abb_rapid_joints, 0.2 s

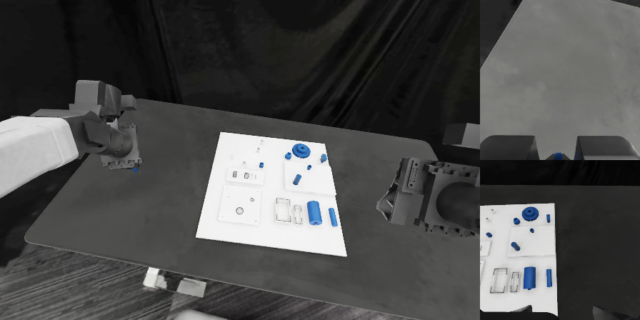R joints 1 73 71 -43 0 0, 332 -246 217, 70 0 -71, 1 -100 1, 74. L joints 10 98 72 -30 -7 -8, 396 334 102, 53 21 -82, 35 -94 -2, 7. Camera 128 34 548, 61 6 -79, 17 -98 5
T_ROB_R: MoveAbsJ [0.7,73.3,70.6,-42.6,0.2,-0.4], vmax, fine, tool0;
T_ROB_R: g_MoveTo 74.0;
T_ROB_L: MoveAbsJ [10.1,98.4,72.4,-30.1,-6.6,-7.7], vmax, fine, tool0;
T_ROB_L: g_MoveTo 6.8;

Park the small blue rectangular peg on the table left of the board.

T_ROB_L: MoveAbsJ [16.5,99.5,64.6,-19.5,-0.7,-0.4], vmax, fine, tool0;
T_ROB_L: g_MoveTo 0.0;
